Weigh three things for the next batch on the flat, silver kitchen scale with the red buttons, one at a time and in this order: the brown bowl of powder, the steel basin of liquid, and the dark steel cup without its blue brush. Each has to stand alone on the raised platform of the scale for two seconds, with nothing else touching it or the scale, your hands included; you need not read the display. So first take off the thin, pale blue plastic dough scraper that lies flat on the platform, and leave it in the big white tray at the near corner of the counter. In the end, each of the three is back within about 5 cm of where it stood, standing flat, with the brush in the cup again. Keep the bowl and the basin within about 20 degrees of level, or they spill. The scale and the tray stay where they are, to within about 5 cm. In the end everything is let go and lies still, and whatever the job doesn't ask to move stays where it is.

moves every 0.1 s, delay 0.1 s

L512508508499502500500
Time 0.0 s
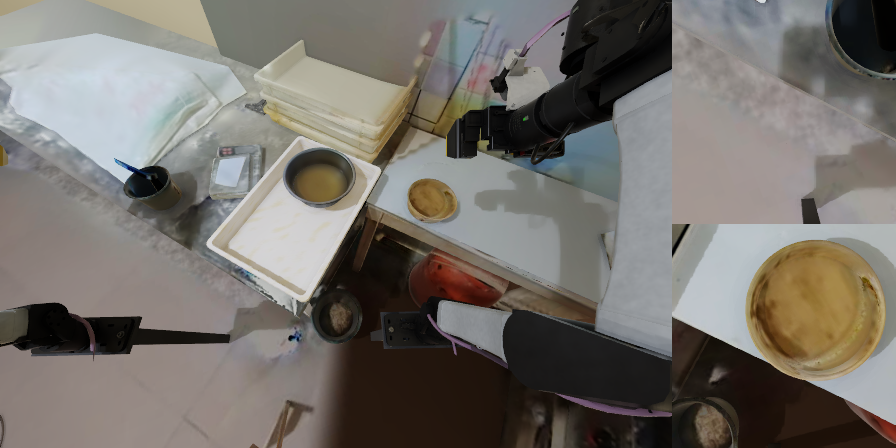C562 R564578328502588548600498500094 L342580323499589546600501500095

L524516516498504499500
L542528528497506499500
L551536537496505498500
L555539544497502499500
L555539547498499499500
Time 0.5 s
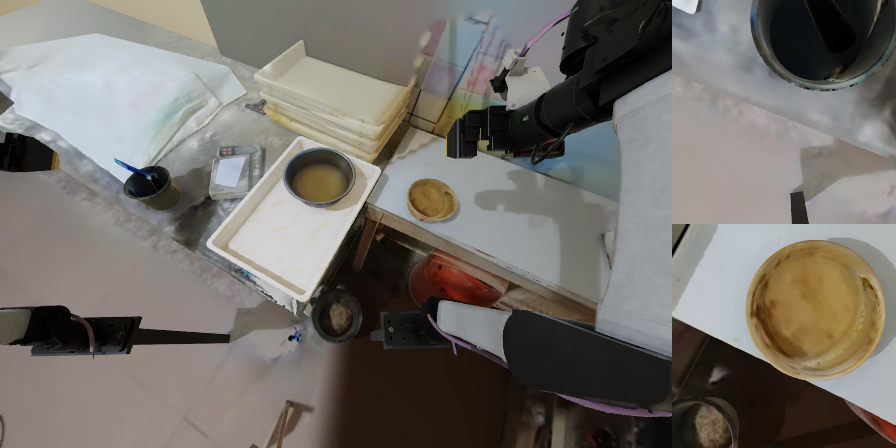C562 R564578328502588548600498500094 L357590331505591540599499488094

L554538548499497499500
L555537548499496499500
L555537547500494500500
L557534548501492500500
L558530550503491500500
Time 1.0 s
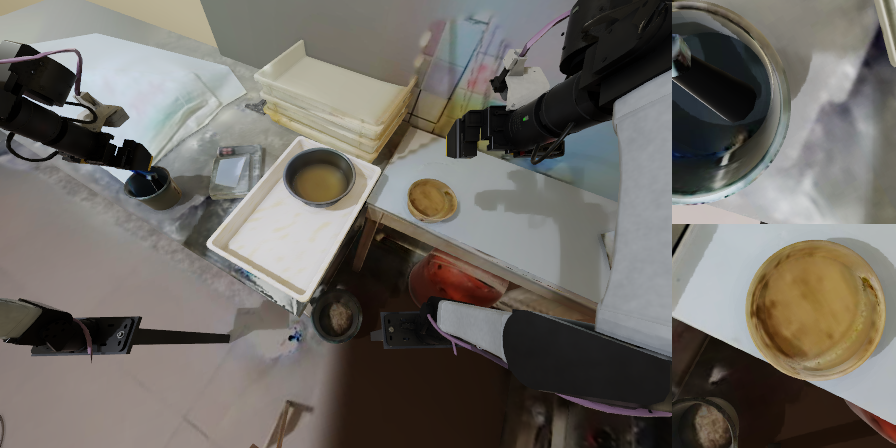C562 R564578328502588548600498500094 L382609346506595532599499484094

L557529550503490500500
L556531548503489500500
L556533546501489501500
L548529538501489501500
L540525531500490502500
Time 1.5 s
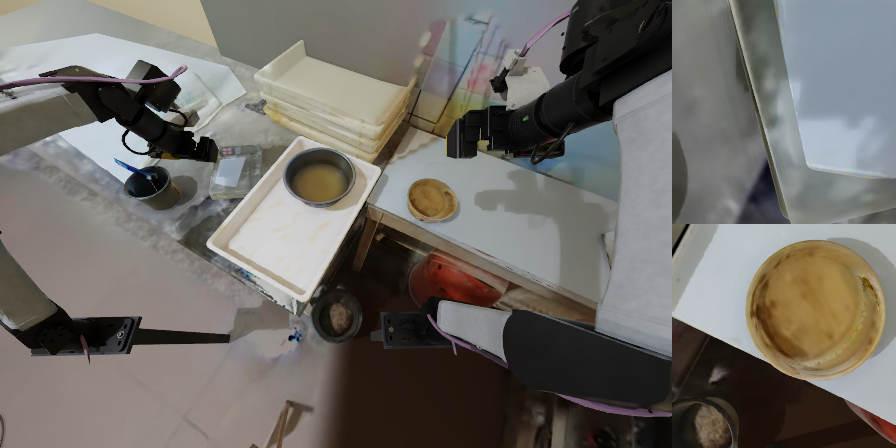C562 R564578328502588548600498500094 L408623365505594533600498491094

L518516514499492503500
L503507504499494503500
L494502496498495504500
L493500496498496503500
L494499497499497503500
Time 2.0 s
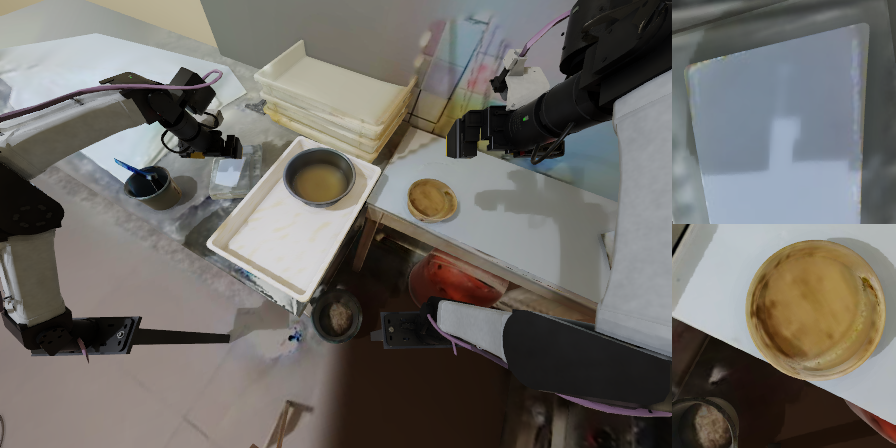C562 R564578328502588548600498500094 L416629372503594534600498497094

L495500498499498503500
L495499498499498503500
L496499498499498502500
L496499498
L496500498
L496500498
L496500498
L496500498
L496500498
L496500498
L496500498
L496500498
L496500498
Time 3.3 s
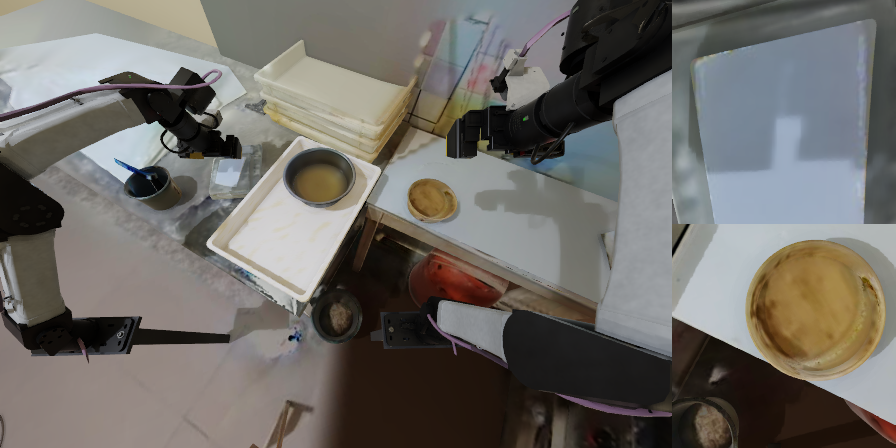C562 R564578328502588548600498500094 L416629371502594533600499498094

L497500499
L498499500
hold
hold
hold
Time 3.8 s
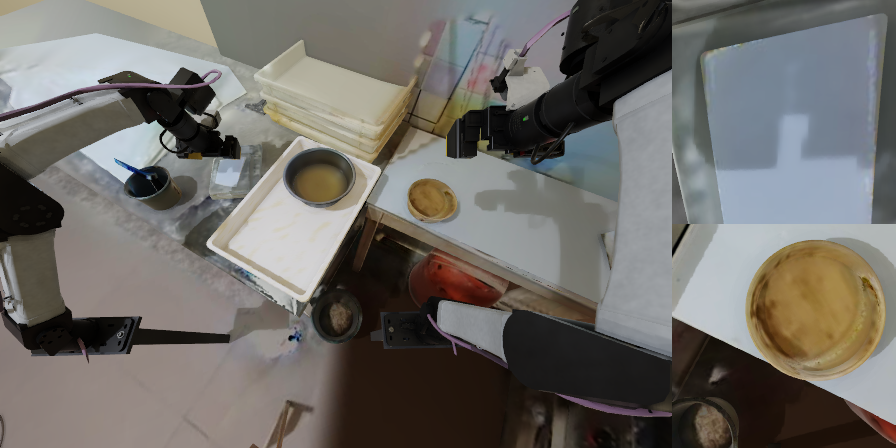C562 R564578328502588548600498500094 L415629371501594533600500499094

hold
hold
hold
L500503500
L500503500
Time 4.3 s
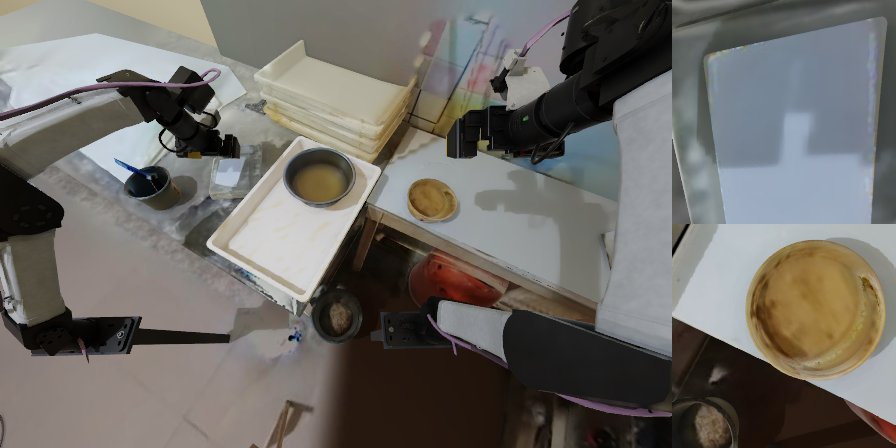C562 R564578328502588548600498500094 L415628371500594533600500499094

L500503500
L501512503500500502500
L502522507
L502531510500500503500
L503535512500500503500
L503526509
L502519507
L502511505
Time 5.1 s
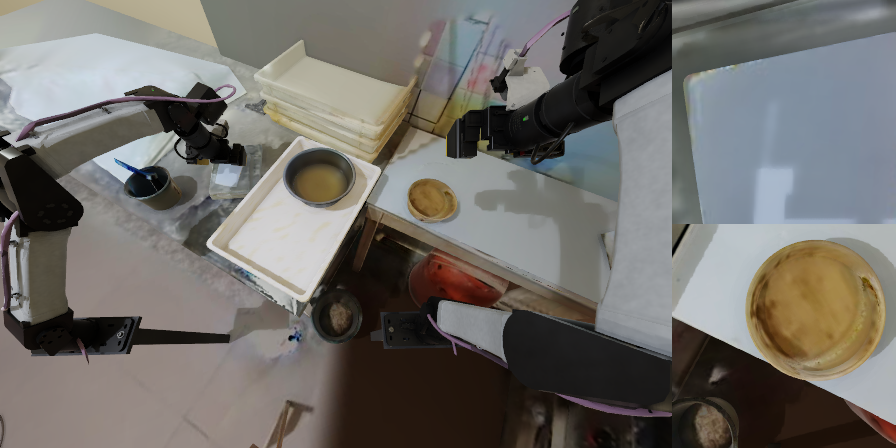C562 R564578328502588548600498500094 L415638373496595531600504500094

L502510505
L501513503
L501516501
L500517500
L500518500
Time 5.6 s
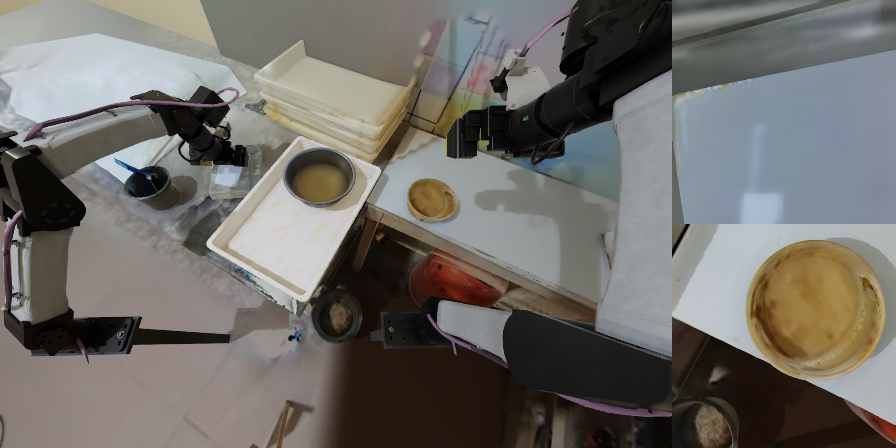C562 R564578328502588548600498500094 L416641375497594533600504500094

L500517500
L501516501
L501517501
L500514501
L500515500
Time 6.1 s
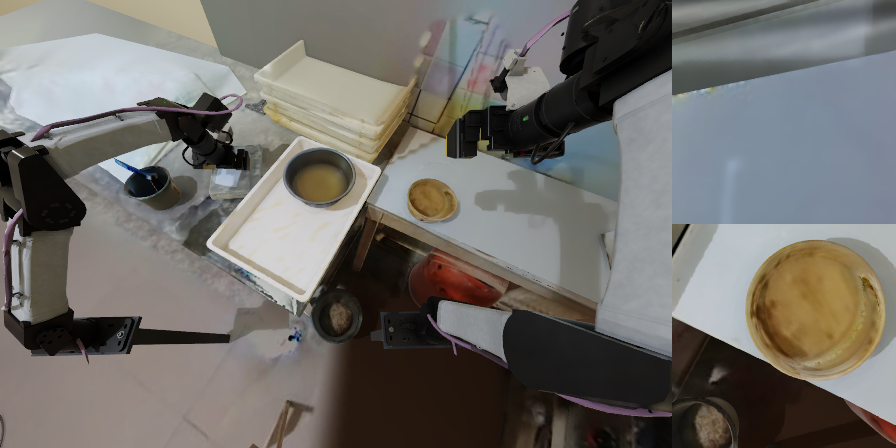C562 R564578328502588548600498500094 L416644375497594533600504500094

L500515500
L499515499
L499515498
L498515496
L498515495
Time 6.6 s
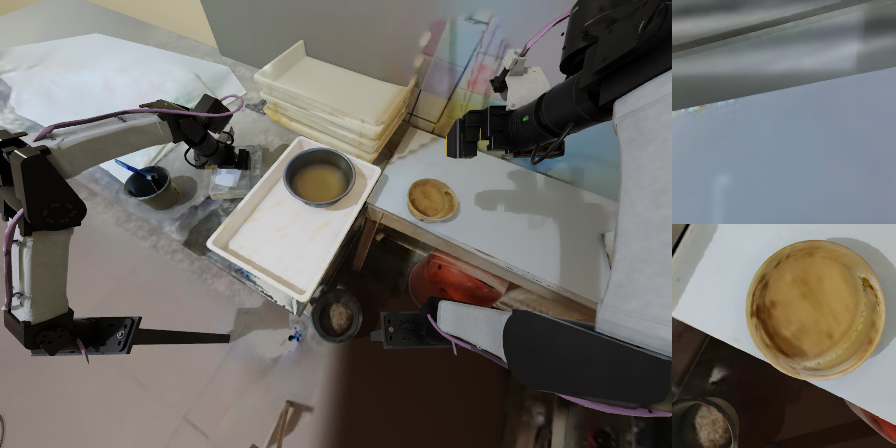C562 R564578328502588548600498500094 L416645376498594535600503500094

L497515495498501502500
L497515495497501502500
L497514494497501502500
L497514494497501502500
L497514494497501502500
L497514494497501502500
L497515494497501502500
L497515494497501502500
L492513494497501502500
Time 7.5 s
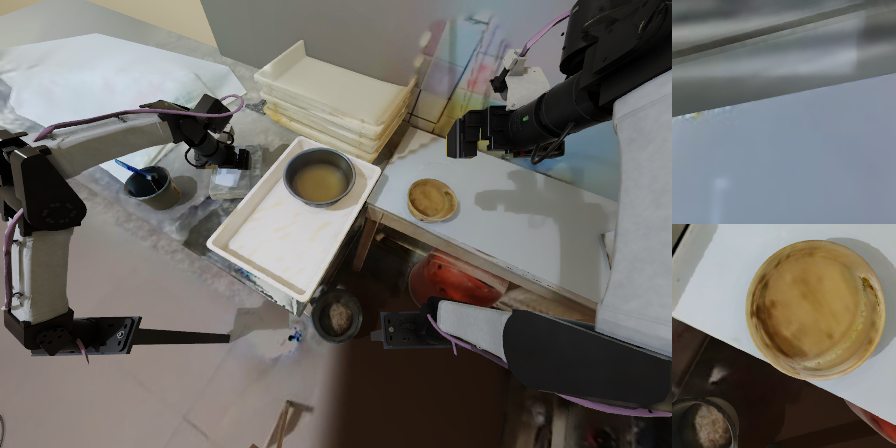C562 R564578328502588548600498500094 L417645376498593535600502500094

L487512493497501502500
L484511493496501502500
L482510492496501503500
L483510493495501503500
L479510493495501502500
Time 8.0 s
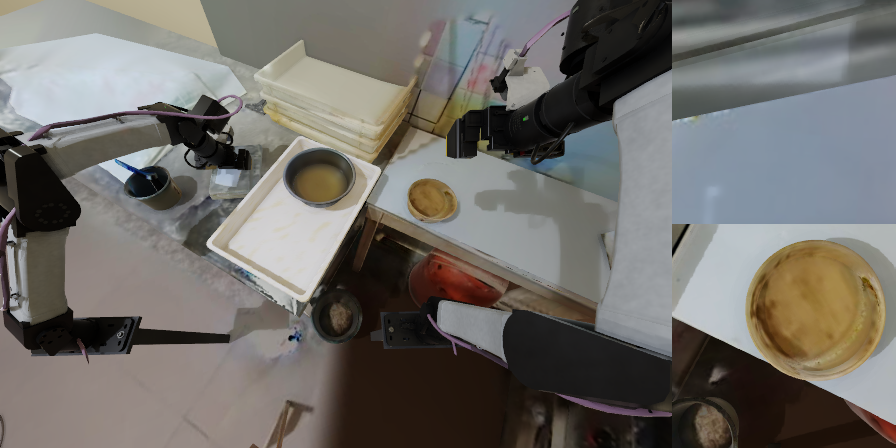C562 R564578328502588548600498500094 L417645377500593537600500499094

L477511492495501501500
L475511492495500500500
L476512492495500499500
L479512492495500497500
L480512492495500497500
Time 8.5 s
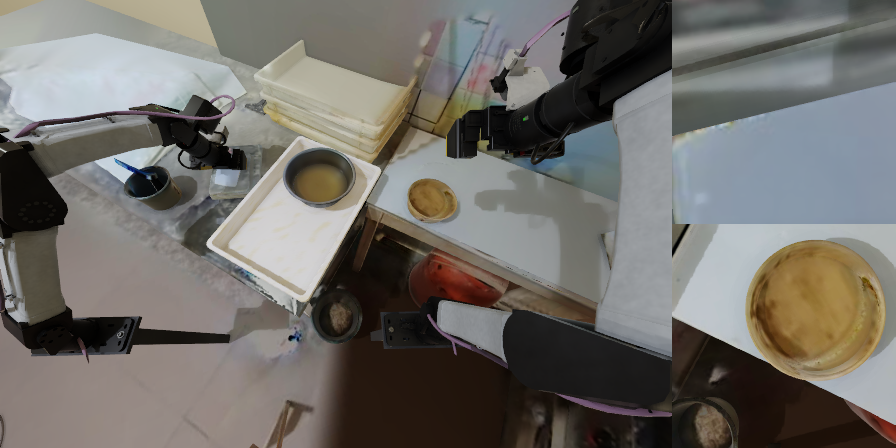C562 R564578328502588548600498500094 L413645377503593538600498499094

L482511492495500499500
L483510491495500502500
L484509491495500504500
L485509491495500504500
L485509491495500504500
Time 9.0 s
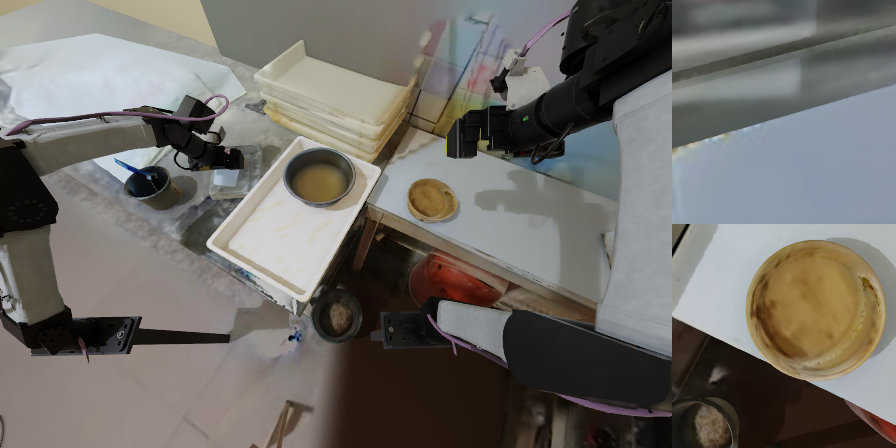C562 R564578328502588548600498500094 L412646377508592538600492499094

L485509491495500504500
L484509491495500504500
L485509491495500504500
L485509491495500504500
L485509491495500505500
L485509491495500505500
L486509490495500505495
L486509490495500505495
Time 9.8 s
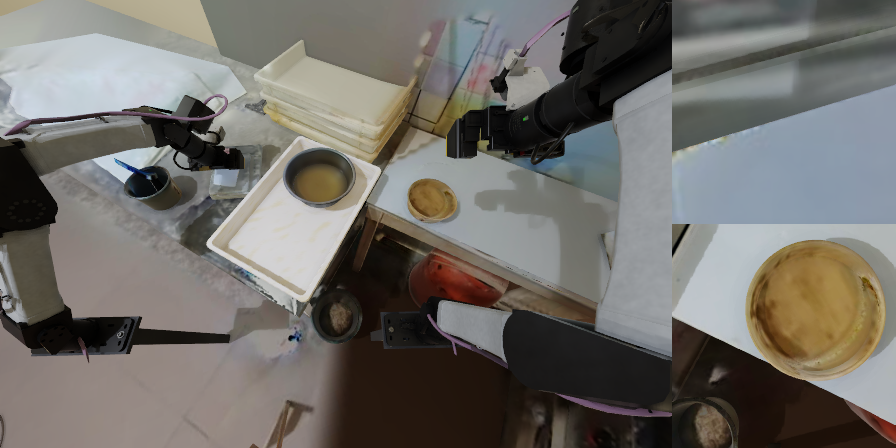C562 R564578328502588548600498500094 L412646377508592537600492498094

L485509490495500505492
L485509490495500505492
L486509490495500505492
L487509490495500505492
L488509490495500505492
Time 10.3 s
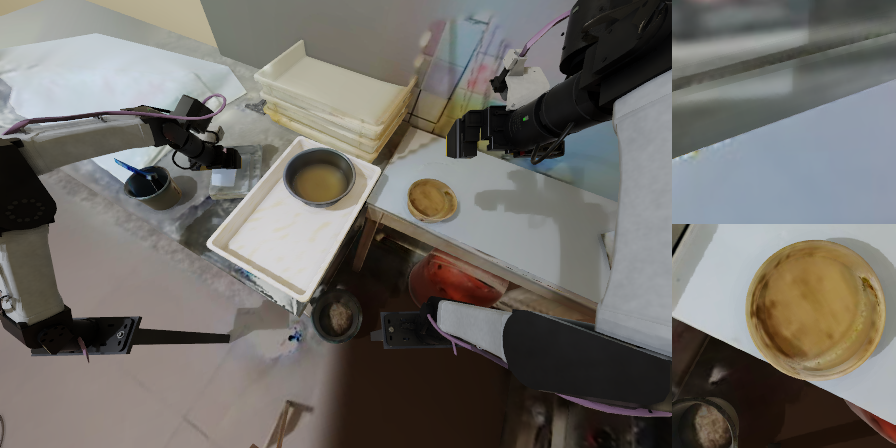C562 R564578328502588548600498500094 L411646377509592537600491499082

L489509490495500505492
L489509490495500505495
L489509489495500505495
L489509490495500505506
L489509490495500505500
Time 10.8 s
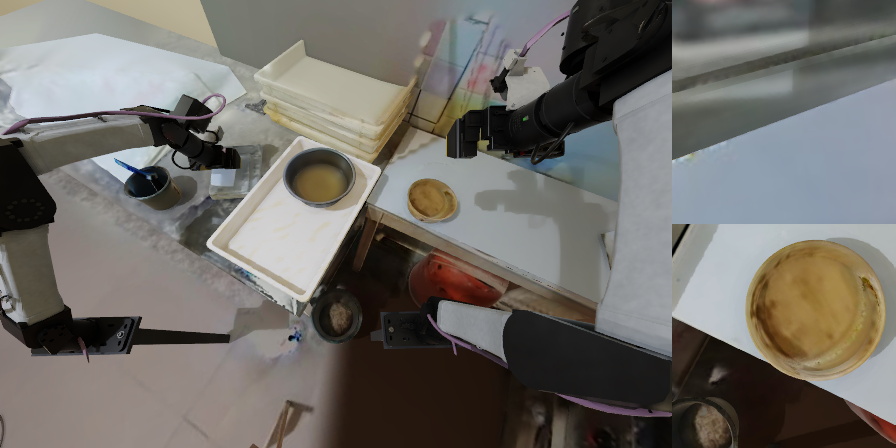C562 R564578328502588548600498500094 L411646377508592537600491499080

L490509490495500505500
L489509490495500505500
L489509490495500505500
L489509490495500505500
L489509490495500505500
L489509490495500505500
L490509490495500505500
L491493491495500505500
L492478492495500505500
L496454492496500505500
L507431498
L524420494503501498500
L535421481503501497500
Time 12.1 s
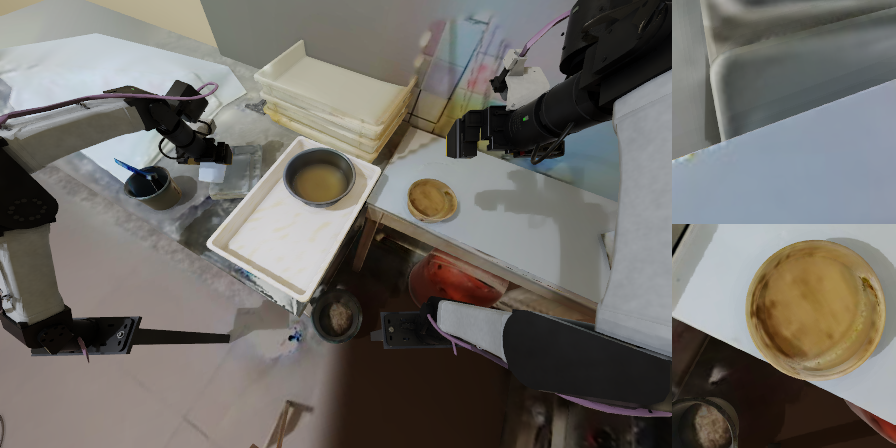C562 R564578328502588548600498500094 L407634375501595532600499500080

L547447458
L556467443498501499500
L559485435
L558485437502498497500
L556482440505496495500
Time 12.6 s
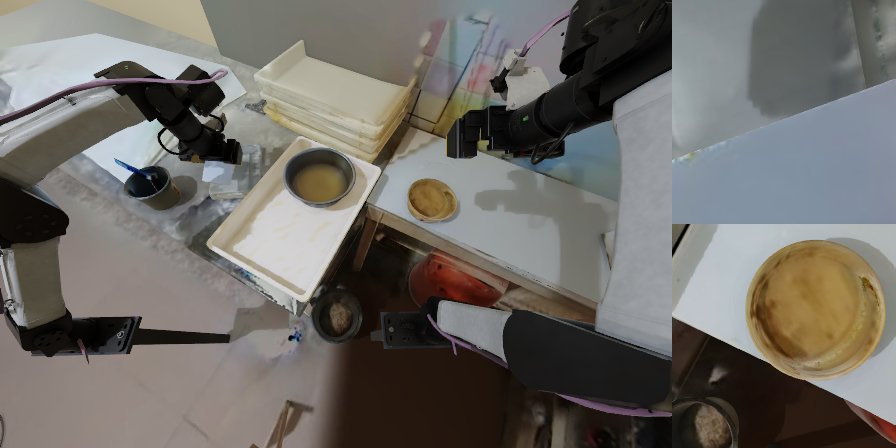C562 R564578328502588548600498500094 L424623358497596528600505495080

L557477445508495492500
L558477447509494491500
L558481446508494491500
L550493454507494491500
L543505463505494491500
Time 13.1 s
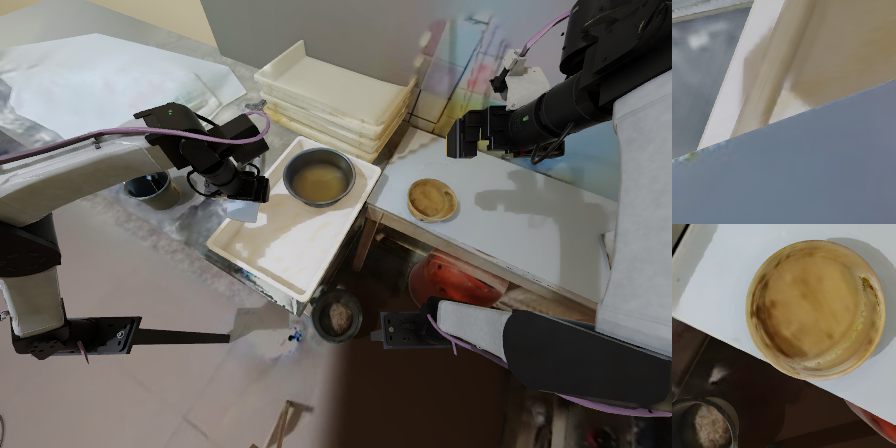C562 R564578328502588548600498500094 L444624332495595530599508493080

L531520479504494492500
L524529491504494491500
L521535500505495491500
L522537503505497490500
L524533507506498488500
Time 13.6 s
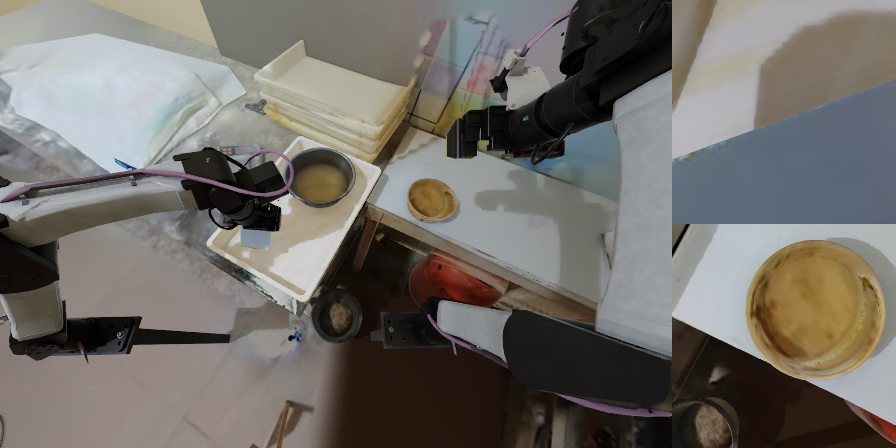C562 R564578328502588548600498500094 L447638322490595529599511497080

L526532507506498488500
L526523507506499488500
L526515507505499489500
L524507506505499489500
L523504505505499490500
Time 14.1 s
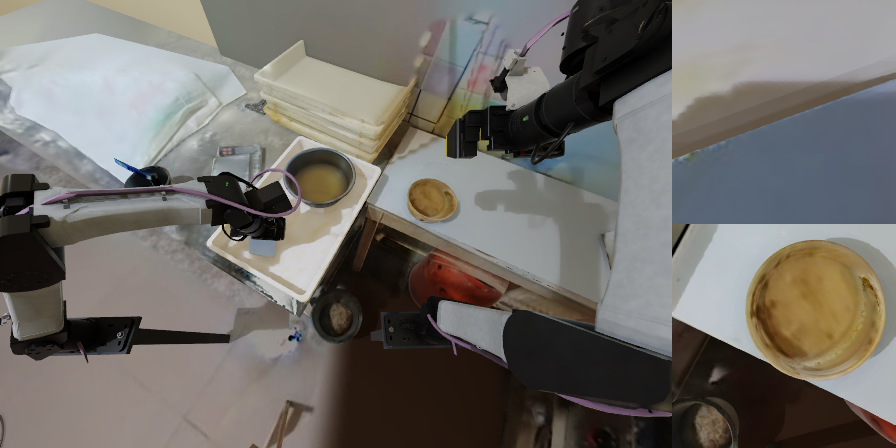C562 R564578328502588548600498500094 L448651323492595530600509498080

L520502503504499491500
L519500502503499492500
L518499500502500492500
L517499500502500493500
L517499500502500493500
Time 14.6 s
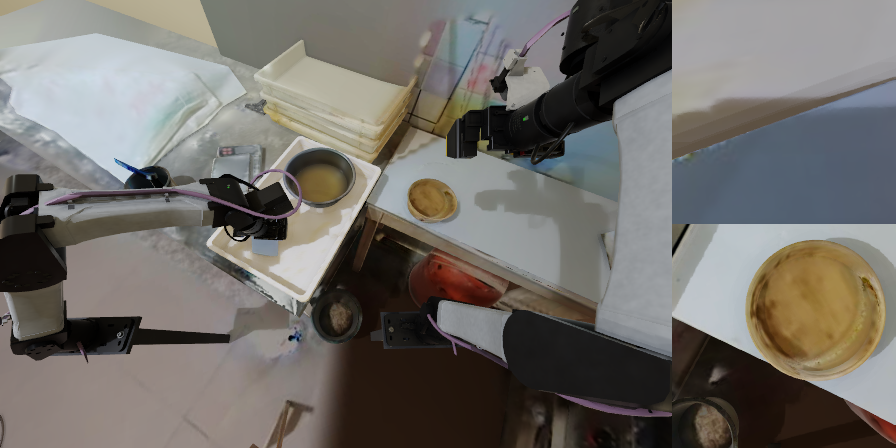C562 R564578328502588548600498500094 L449652324494595532600507498080

L516499500502500493500
L516499500502500493500
L516499500502500493500
R500514500502495500460 L516499499502500493514
R500527499504489500460 L516499499501500493508
R499547498509481499468 L516484499501500493500
R500500500500500500500 L500500500500500500500
R500500500500500500506 L500500500
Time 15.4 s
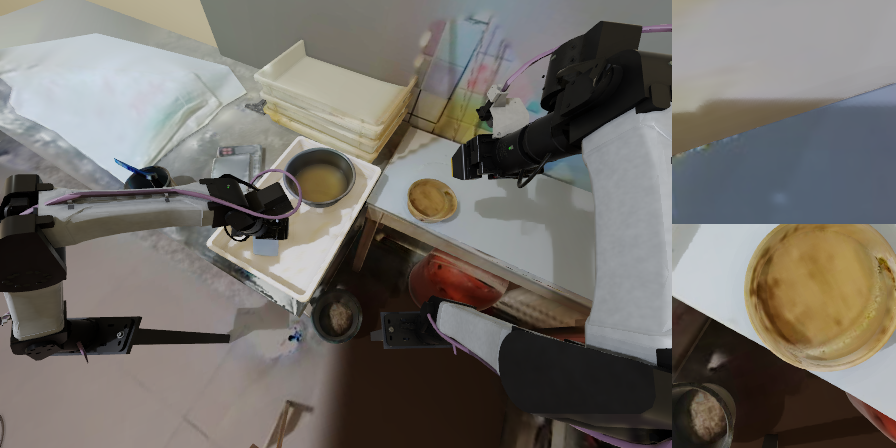C562 R565590325498589545600500506047 L449652324493594533600508498089

R501488506501502500511
R501509493498501501506
R500505493
R500500495
R500500495
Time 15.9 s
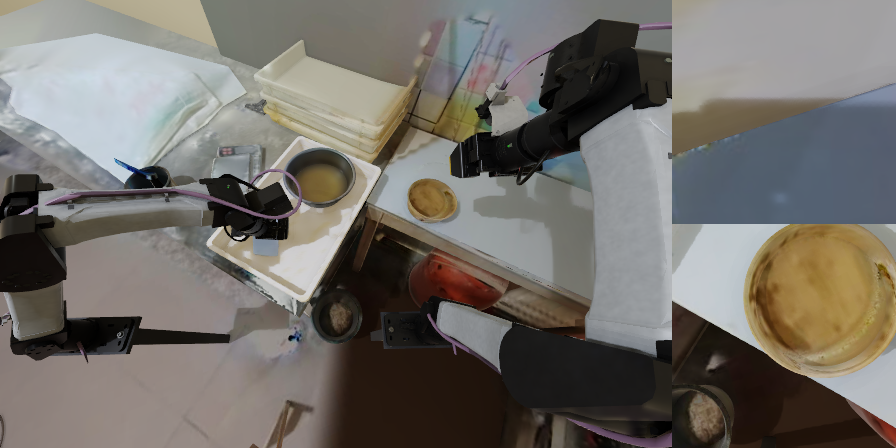C562 R565589327498589546600499506055 L449652324493594533600508498089

R500500495
R499515495503494500489 L501484500
R498530494506487500489 L501469500
R497549495512478500494 L499448490500502499500
R496555501519470499500 L498430482501503497500
R494558507525464497500 L492431460502507496500
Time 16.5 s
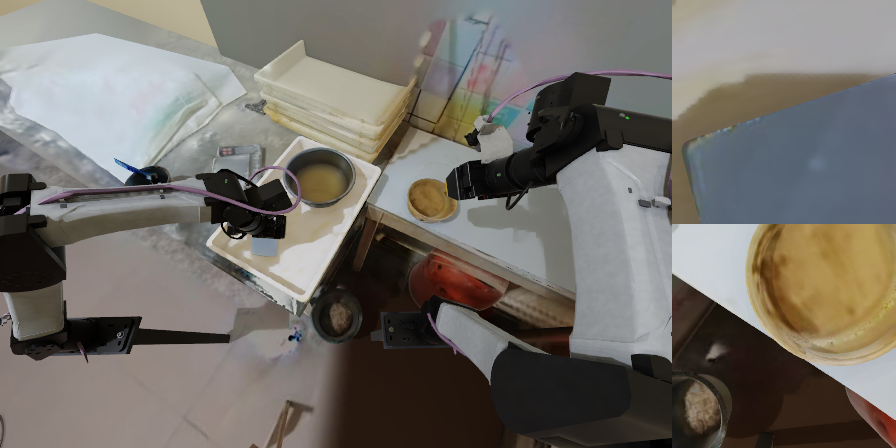C562 R566603322492588546599500516044 L446647323489595530599513498088

R493555513530461495500 L490432444503510493500
R492551516533459494500 L487449428503514493500
R493548517536459493500 L486467423502516493500
R494540517535463492500 L489487437501513494500
R494534516533467492500 L494498451501510492500
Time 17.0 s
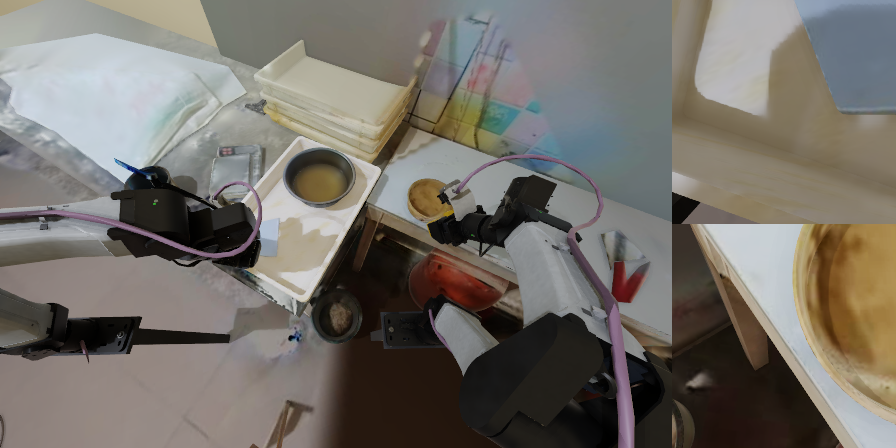C562 R564633320471576558585493552044 L436631299492594532597515481088

R495513515527476492500 L506498474502505490500
R497497514520484494500 L512493489502502489500
R498487511515490496500 L519487499502499487500
R497490506509494499500 L518486500502499488500
R496493503505496501500 L516486500502499489500
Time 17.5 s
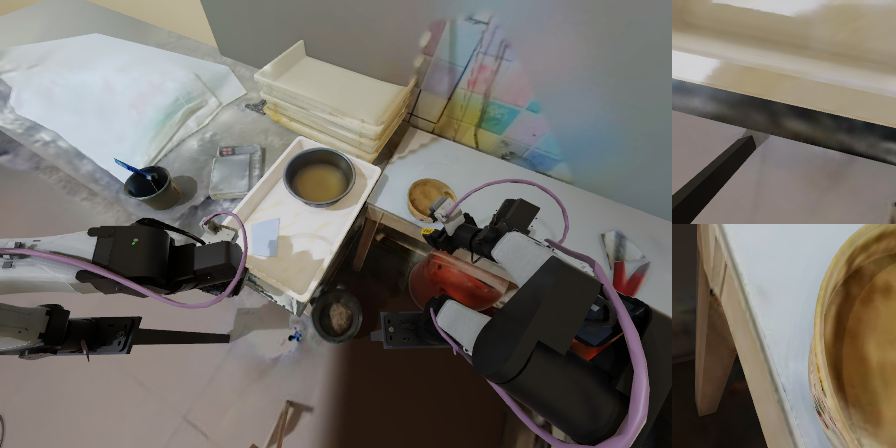C562 R564640323463565566570473566044 L432634289492594532595517473088

R496495501503498503500 L515486499502499489500
R495496500502498503500 L515486500502499489500
R495496500502498503500 L515486500502499489500
R495497499501498503500 L514486499502499489500
R495497499501498503500 L514486499502499490500
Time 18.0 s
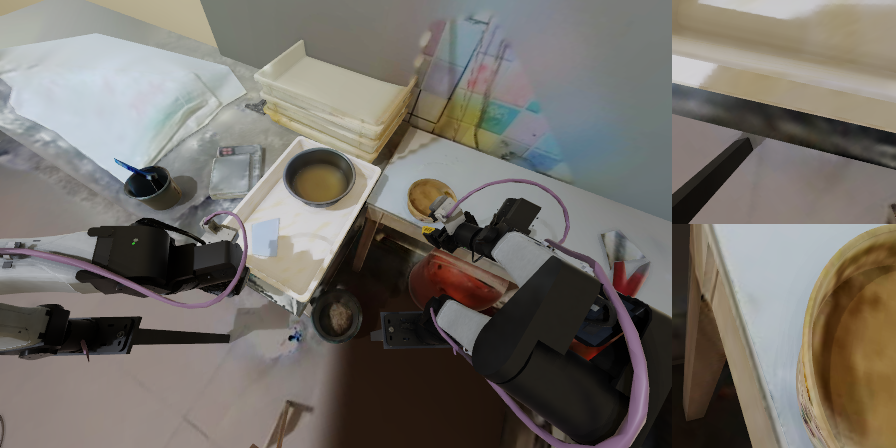C562 R564640324463564567569471566044 L433634289493594532595516474088

R495497499501498503500 L513486499501499490500
R495497499501499504500 L513486499501499490500
R495497499501499504500 L513486499501499490500
R495497499501499504500 L513486499501499490500
R495497499501498504500 L514486499501499490500
R495497498501498504500 L513487499501500491500
R496498498500499503500 L510491498501500493500
R496499498 L509494498500500495500
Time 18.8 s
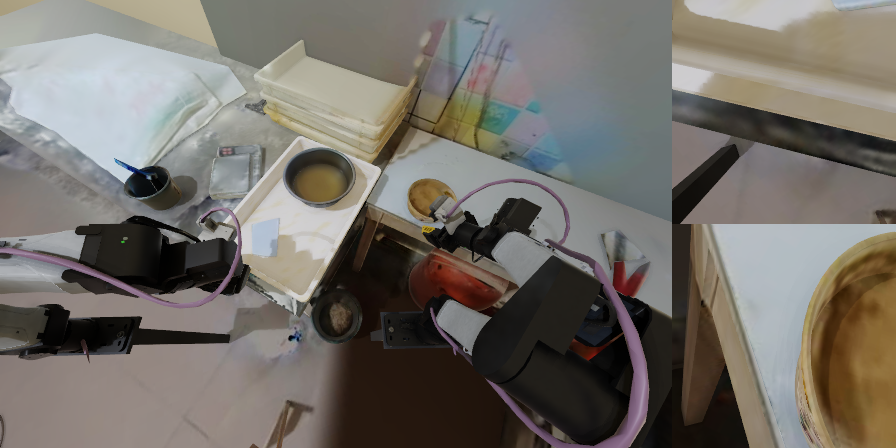C562 R564639324462563568569470566044 L434632290497594533596512475088

R496499498 L508495498500500495500
R496499498 L508495498500500495500
R496499498 L508495498500500496500
R496499498 L507495498500500496500
R496499498 L507495498500501496500
R496499498 L507495498500501496500
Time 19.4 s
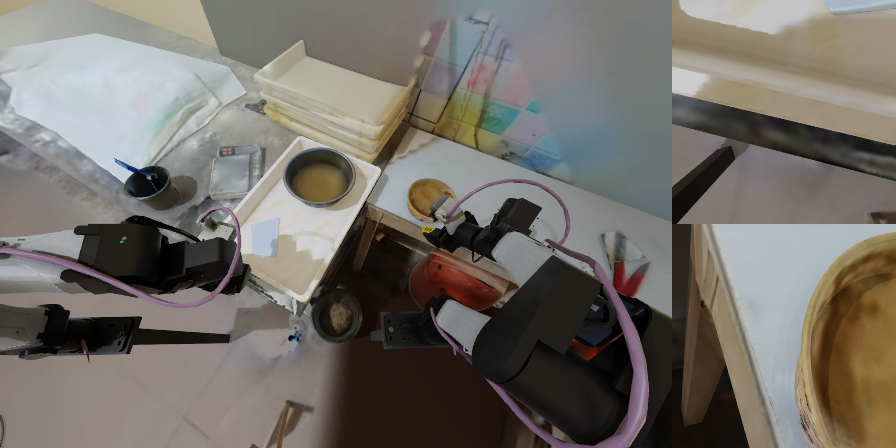C562 R564639324462563568569470566044 L434632290498594534596511475088

R497499499 L507495498500501496500
R498499499 L507495498500501496500
L507495498500501496500
L506495498500501496500
L505497498
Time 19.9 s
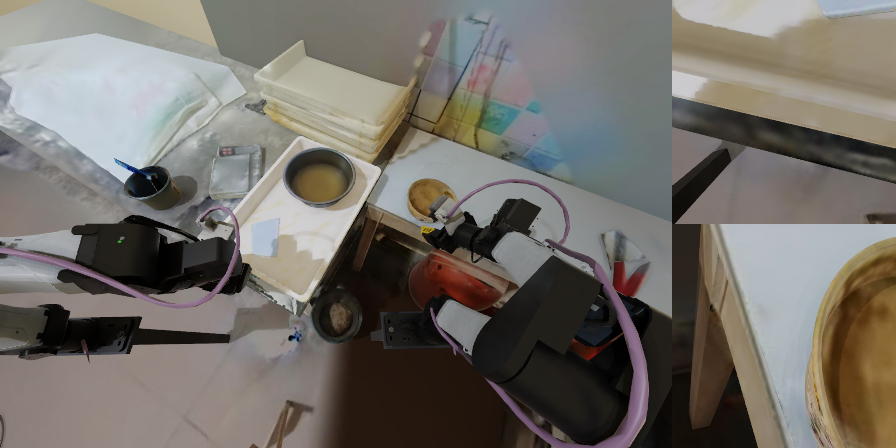C562 R563639324461563567569472567044 L435631290499594534596510475088

L503499498
L502500498
L501501498
L501501498
R497507508 L501501498
R493515516 L501501498
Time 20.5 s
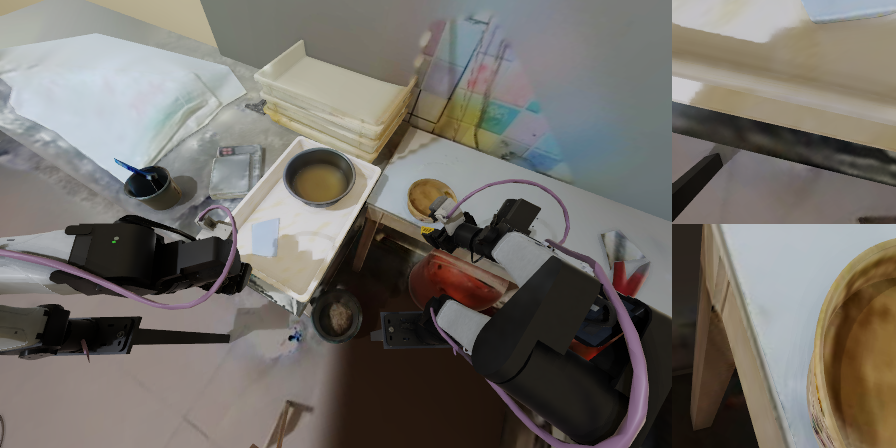C562 R563639324461563567569472567044 L436630290501594534596508475088

R491523523 L501501498
R492529525 L501501498
R497527528501504497500
R499525530503504496500
R502521520500505496500
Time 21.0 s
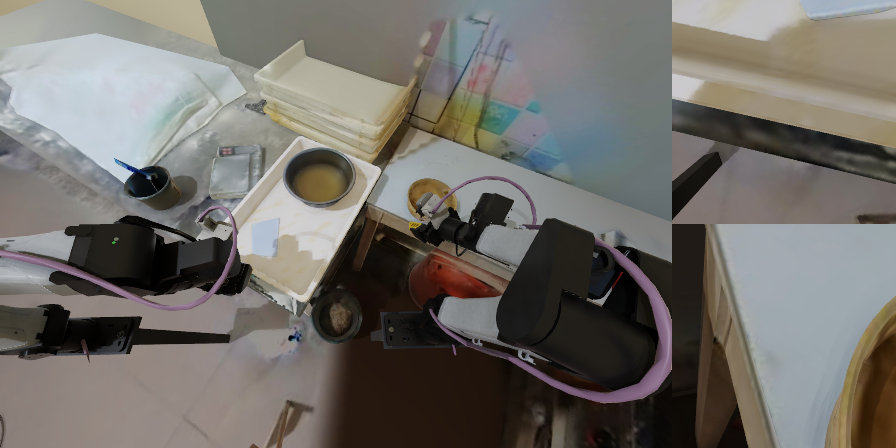C562 R557647332456561566567474569044 L436630289502594534596507475088

R505513511500505497500
R506507504500505497460
R505507502499504497460
R503509498497503498477
R501511495496502499491
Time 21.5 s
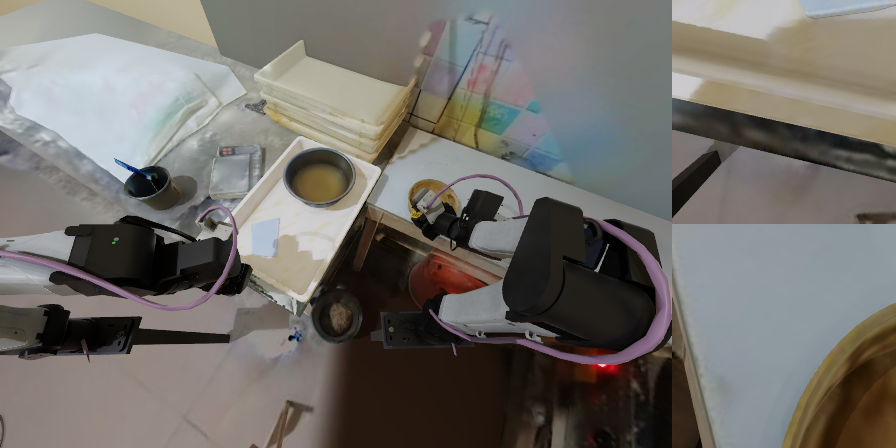C562 R558648337459560569568470566010 L436630289502594534596507474088

R501511495496502499491
R501511495496502499491
R501506495496502499491
R501502495496502499491
R501502495496502499491
R502502496497502499491
R503502499498501498491
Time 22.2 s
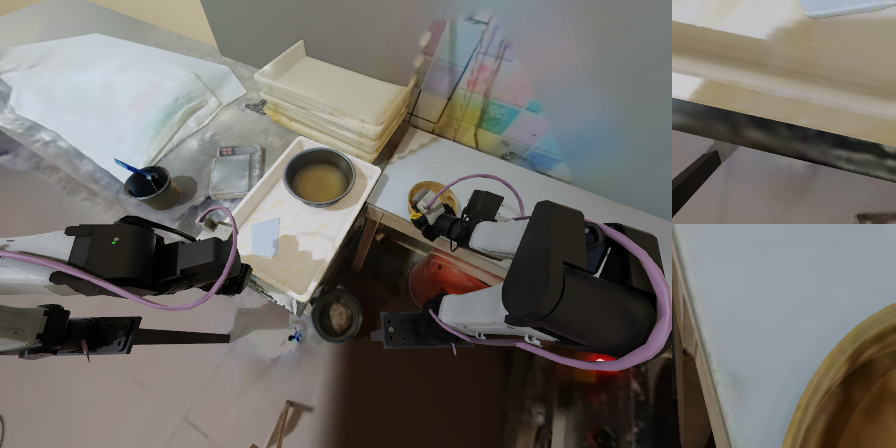C562 R558648336459561568569472567010 L436630289502594534596507474088

R503502500
R503502500
R503502500
R503502500
R503502501
R503502501
R503502501
R503502501
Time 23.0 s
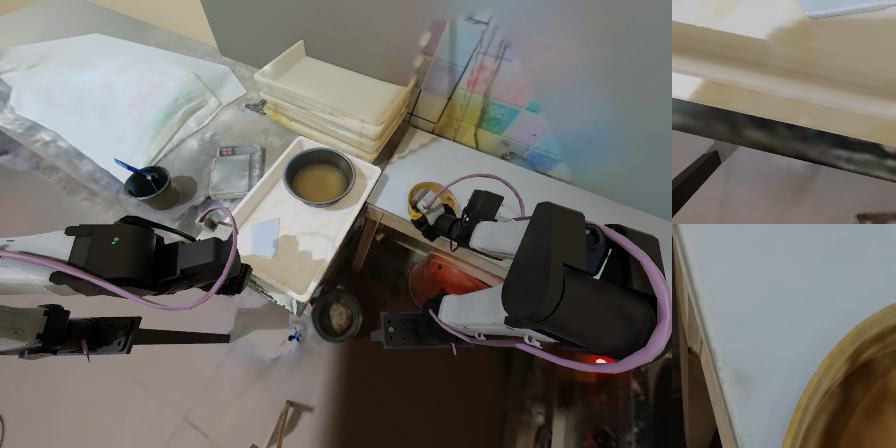C562 R557648335459562567569473567010 L436630289502594534596507474088

R503502501
R503502501
R503501501
R503501501
R503501500
R503501500
R503501501
R503501501
R503501501
R503501500
R503501501
R502501500
R502501500
R502501501
R502486500
R502472500500500499491
R499450501501498499491
R494431505503495500491
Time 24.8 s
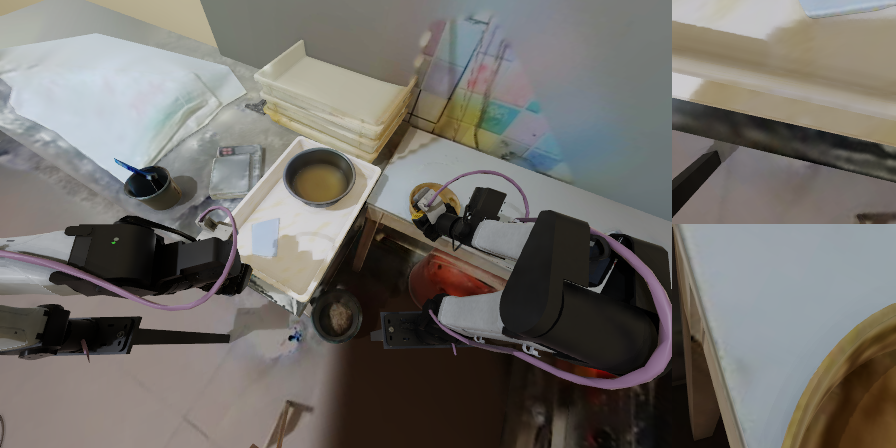C562 R558645334461565565570474567010 L436630289502594534596507474088

R479425506504493500491
R464430504503491502491
R444451500500489503491
R436465501498490504491
R431479505498491504491
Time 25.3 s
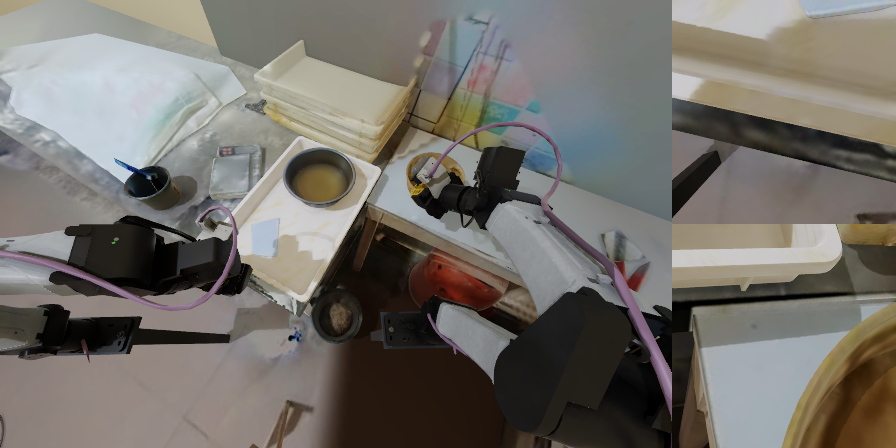C562 R547621337456564563561470573010 L436630289502594534596507474088

R432482511501494504491
R433483517504496503491
R432482523506497504491
R431480528508497504491
R430477530510498505491
